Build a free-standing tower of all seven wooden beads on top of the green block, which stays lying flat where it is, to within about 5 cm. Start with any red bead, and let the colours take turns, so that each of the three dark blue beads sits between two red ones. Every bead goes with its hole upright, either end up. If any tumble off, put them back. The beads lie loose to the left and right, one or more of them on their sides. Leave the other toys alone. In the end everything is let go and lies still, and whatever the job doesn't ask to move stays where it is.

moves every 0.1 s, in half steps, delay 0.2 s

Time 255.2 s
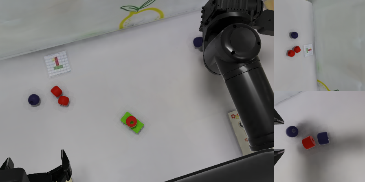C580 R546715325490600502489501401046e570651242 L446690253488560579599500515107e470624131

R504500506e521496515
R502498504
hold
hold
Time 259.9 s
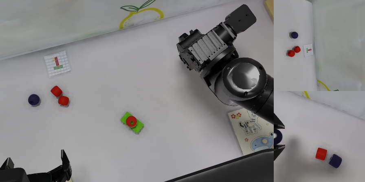C580 R531713310494597523568521430030e601645246 L446690253488560579599500515107e470624131

R447496423517444485490
R445496425517444485490
R445498427517444487490
R445502427517444487490
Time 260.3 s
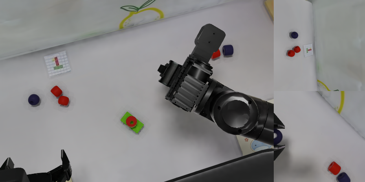C580 R521712296493594534592520465030e603644245 L446690253488560579599500515107e470624131

R445504431519444487490
R446504433519444487490
R448506435517444487490
R450508439519444487490
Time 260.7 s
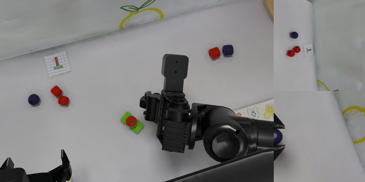C580 R511713283487590542599512506030e601644247 L446690253488560579599500515107e470624131

R457512449517452489490
R461514450513460489490e476510496
R472514464508476493490e479512485
R478514469502490498490
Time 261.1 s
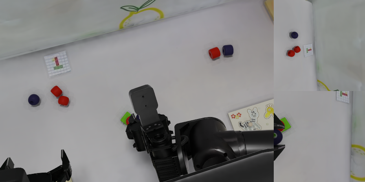C580 R502715272479586547592500540030e597645249 L446690253488560579599500515107e470624131

R491510483
R495504490
hold
hold
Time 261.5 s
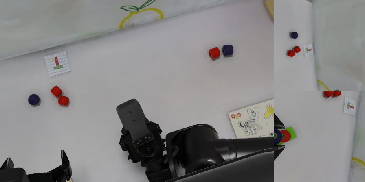C580 R499716269478585547590499544030e594647247 L446690253488560579599500515107e470624131

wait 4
R495502508502500500490
R491502517504500500490
R493500514
R493502514504500500490
R493504514
